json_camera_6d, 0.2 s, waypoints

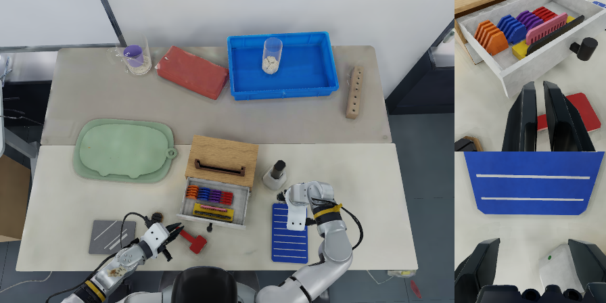R 194 141 1060, 1 18 98, -100 -5 2, 59. L -131 209 980, 70 -40 59, 64 72 -28, 6. Camera 1085, -1 -35 -94
{"right": {"position": [0.194, 0.141, 1.060], "rotation": [-0.057, 0.982, -0.179, -0.998, -0.054, 0.023], "gripper": 0.059}, "left": {"position": [-0.131, 0.209, 0.980], "rotation": [0.317, -0.573, -0.756, 0.640, 0.718, -0.275], "gripper": 0.006}}

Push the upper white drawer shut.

{"right": {"position": [0.195, 0.143, 1.061], "rotation": [-0.056, 0.981, -0.184, -0.998, -0.051, 0.028], "gripper": 0.060}, "left": {"position": [-0.129, 0.202, 0.985], "rotation": [0.315, -0.576, -0.754, 0.641, 0.715, -0.279], "gripper": 0.006}}
